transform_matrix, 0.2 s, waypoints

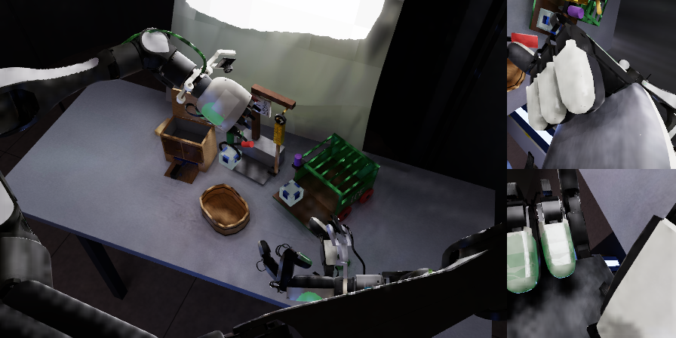R 300 -97 136, 70 69 -18, 72 -69 13, 89, tips 27 131 78, 29 18 88, 26 77 6, 42 73 -5, 58 70 -17. L 477 115 184, 9 8 -99, -17 -98 -9, 25, tips 19 -93 72, 21 -47 86, 10 -74 11, 26 -74 1, 43 -74 -10. Camera -126 -221 880, 57 27 -77, 41 -91 0
right matrix: 0.029 0.716 0.697 0.300 0.219 -0.685 0.694 -0.097 0.975 0.133 -0.177 0.136; gripper: 0.089; thumb: 0.027 0.131 0.078; index: 0.029 0.018 0.088; middle: 0.026 0.077 0.006; ring: 0.042 0.073 -0.005; little: 0.058 0.070 -0.017
left matrix: 0.982 -0.169 0.087 0.477 -0.176 -0.981 0.077 0.115 0.073 -0.091 -0.993 0.184; gripper: 0.025; thumb: 0.019 -0.093 0.072; index: 0.021 -0.047 0.086; middle: 0.010 -0.074 0.011; ring: 0.026 -0.074 0.001; little: 0.043 -0.074 -0.010

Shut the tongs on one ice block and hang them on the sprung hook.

right matrix: 0.030 0.716 0.697 0.299 0.219 -0.685 0.695 -0.097 0.975 0.132 -0.177 0.136; gripper: 0.095; thumb: 0.027 0.130 0.078
left matrix: 0.981 -0.173 0.088 0.483 -0.179 -0.981 0.075 0.116 0.074 -0.090 -0.993 0.184; gripper: 0.000
